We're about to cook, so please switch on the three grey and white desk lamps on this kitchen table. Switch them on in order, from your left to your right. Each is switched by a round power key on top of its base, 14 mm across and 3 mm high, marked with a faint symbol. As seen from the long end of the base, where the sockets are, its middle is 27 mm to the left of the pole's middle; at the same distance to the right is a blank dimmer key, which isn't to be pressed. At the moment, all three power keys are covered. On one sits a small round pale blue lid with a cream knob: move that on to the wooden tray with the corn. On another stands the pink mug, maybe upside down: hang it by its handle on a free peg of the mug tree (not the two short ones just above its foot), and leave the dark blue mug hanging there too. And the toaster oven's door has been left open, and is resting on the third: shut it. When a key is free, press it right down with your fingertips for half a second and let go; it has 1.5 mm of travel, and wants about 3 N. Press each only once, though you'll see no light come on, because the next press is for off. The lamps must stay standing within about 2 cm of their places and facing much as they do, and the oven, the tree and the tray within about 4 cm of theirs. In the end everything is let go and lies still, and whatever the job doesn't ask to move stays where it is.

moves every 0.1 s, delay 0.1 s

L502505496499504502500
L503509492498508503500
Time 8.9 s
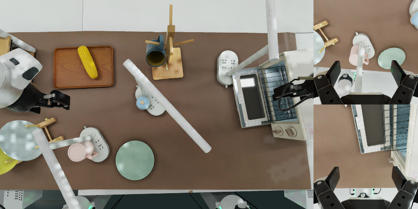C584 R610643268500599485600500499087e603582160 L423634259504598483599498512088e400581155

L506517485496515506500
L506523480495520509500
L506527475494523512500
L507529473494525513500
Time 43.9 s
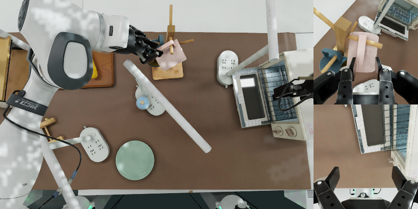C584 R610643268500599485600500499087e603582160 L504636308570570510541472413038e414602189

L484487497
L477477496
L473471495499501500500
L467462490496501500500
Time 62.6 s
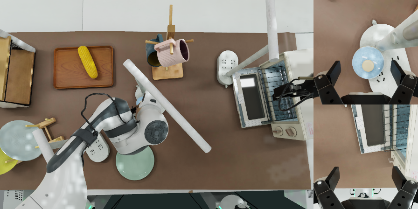C584 R610643268500599485600500499087e603582160 L484702273481592534587500549087e420592173

L502518506
L502512505
L502507504
L502505504
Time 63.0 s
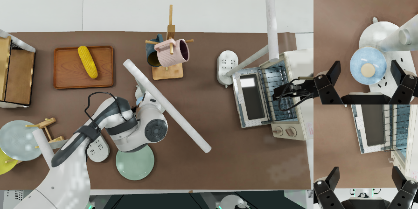C584 R610643268500599485600500499087e603582160 L484706273481592534587500549087e421593174

L502504504
L501504503
L501504501
L501502500
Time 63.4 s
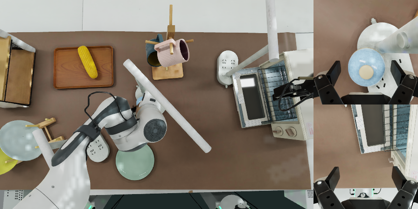C584 R610643268500599485600500499087e603582160 L484706274482592534587499549087e421593175

L500500499500501500460
L500498498500501500460
L500496498500500500460
L499495497500500500460
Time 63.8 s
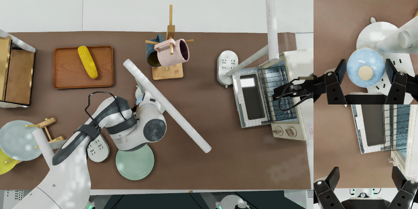C584 R610643268500599485600500499087e603582160 L484707274483592534587498548067e421594175

L499494496500500500460
L499493495500500500460
L496486491500500500460
L494479488
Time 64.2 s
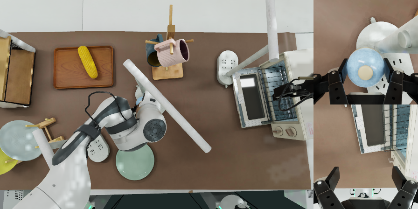C584 R610643268500599485600500499087e603582160 L484707274483592534587498548064e421593175

L481471484501501501490
L469464480
L456465483501501501490
L447467488501502502490
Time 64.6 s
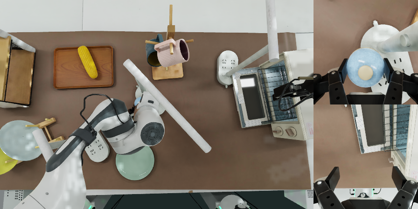C584 R610643268500599485600500499087e603582160 L483703273483592536587498548064e420592172

L444472493500503501490
L447478501499504501490
L450482507498503501490
L454484511497503501490
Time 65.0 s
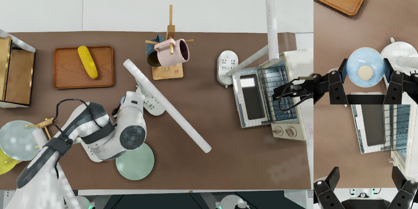C584 R610643268500599485600500499087e603582160 L466695274480590539588498548064e413586164

L469488506497503501490
L474489510496503501490
L476489515495503501490
L473487523494503501490
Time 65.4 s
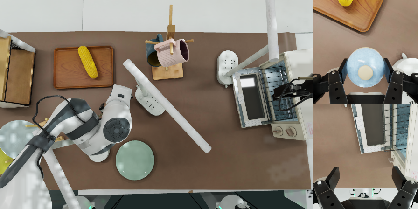C584 R610643268500599485600500499087e603582160 L455693279478590539588501547064e410585164

L480487520494502501490
L479490524494502501490
L479494526493503501490
L476497531492503501490
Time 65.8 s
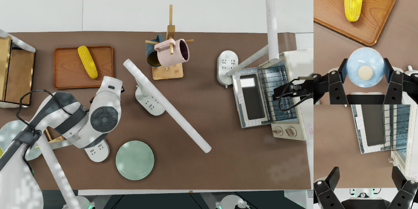C584 R610643268500599485600500499087e603582160 L446690286477590538589503546064e409586165

L482498525493503500490
L480500526493503499490
L478501526493504499490
L473501529493504499490
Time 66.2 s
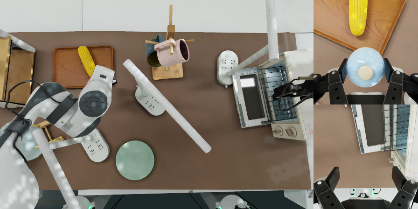C584 R610643268500599485600500499087e603582160 L438690294476590535589506545064e408587170

L480500523494504499490
L477502522494504498490
L475503521494505497490
L469503523495506496490
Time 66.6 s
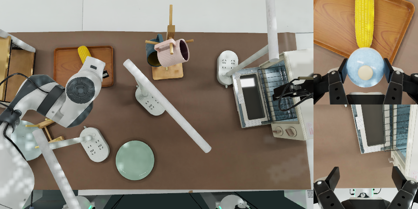C584 R610643268500599485600500499087e603582160 L429691300476591533590509542064e407589174

L477502518496505496490
L475503517497506495490
L473505516497507495490
L468506517497508494490
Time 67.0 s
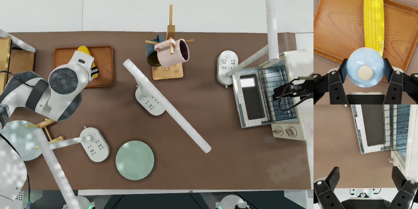C584 R610643268500599485600500499087e603582160 L420692305478592532591509540064e404591177

L475504513498506495490
L474507512498507495490
L473510511499507495490
L471513511499508494490
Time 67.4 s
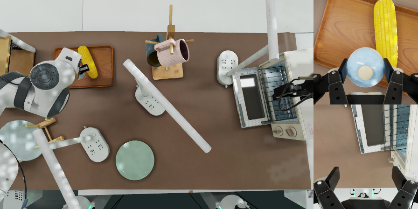C584 R610643268500599485600500499087e603582160 L409695309482593532594507534064e401592179

L467519510499508494490
L468522508499508494490
L477518506499507495490
L486518504499506495490
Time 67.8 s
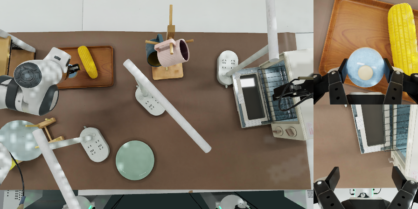C584 R610643268500599485600500499087e603582160 L399700311486593533596504529064e397594182

L494516503499505495490
L499513502500504496490
L502512501500503496490
L504511500500503496490
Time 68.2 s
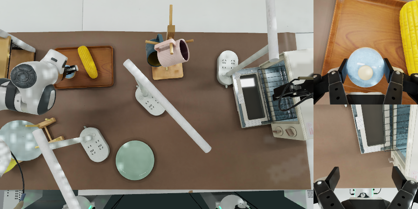C584 R610643268500599485600500499087e603582160 L393706313488594533596503526064e395596185

L504510500499503497490
L503507500499502497490
L503506501499502497490
L502505501500502497490
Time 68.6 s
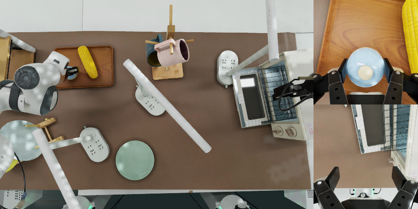C584 R610643268500599485600500499087e603582160 L394710312489594533597502526064e395597186

L502506501500502497490
L502507501500502497490
L501504501
hold
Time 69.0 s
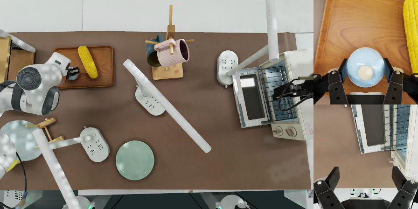C584 R610643268500599485600500499087e603582160 L394712312490594533597502525064e395598187

hold
L500497501
L500497501
L501498501
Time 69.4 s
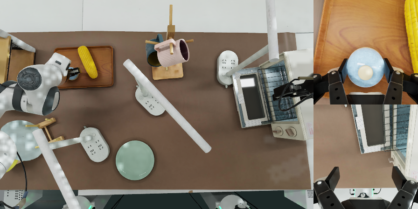C584 R610643268500599485600500499087e603582160 L394713312490594533597501525064e395598188

L502498500
L502498500
L502498500
L501498500
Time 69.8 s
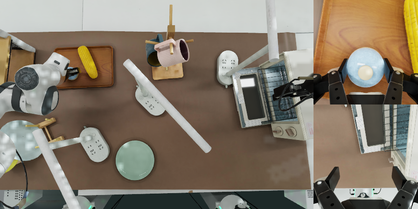C584 R610643268500599485600500499087e603582160 L394713313492594533597500524064e394598188

L500498500
hold
hold
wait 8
L500500499499500501524
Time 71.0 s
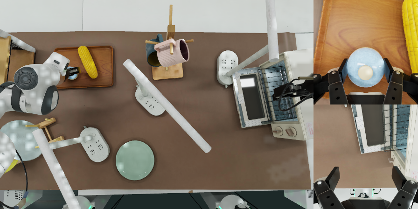C584 R610643268500599485600500499087e603582160 L394713313492594534597499524064e394598188

L500500499499500501524
L500499499499500501524
L500498499500500500519
L501488498500500500506
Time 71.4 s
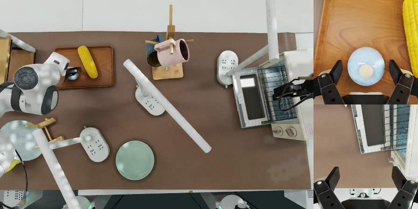C584 R610643268500599485600500499087e603582160 L394713313492594533597500524082e394598187

L502479497
L502470495
L503464494
L515465490498501504500
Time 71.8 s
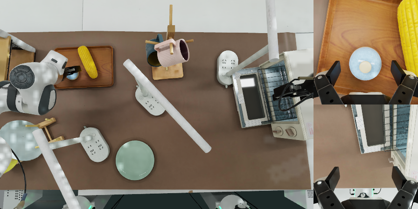C584 R610643268500599485600500499087e603582160 L394708312492594533597500524087e394596185

L527467486496503508500
L538477484494504511490
L543486485495505514490
L543492487495504515490
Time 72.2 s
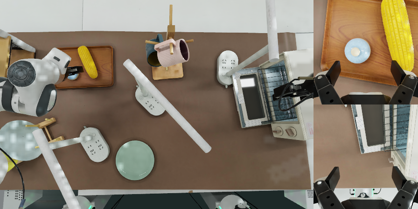C584 R610643268500599485600500499087e603582160 L401697308489595530598505520087e397592179

L527498493498502512500
L524499492499503512483
L523498490499504512483
L528497485499505514483
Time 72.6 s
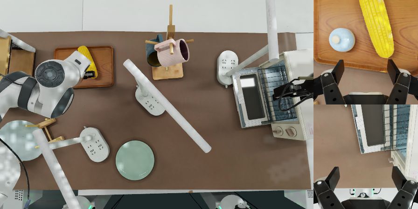C584 R610643268500599485600500499087e603582160 L415695303480595525598517512070e402591178

L523496489500503511500
L524495485502505511484
L523494481503507512484
L525494475503509513484
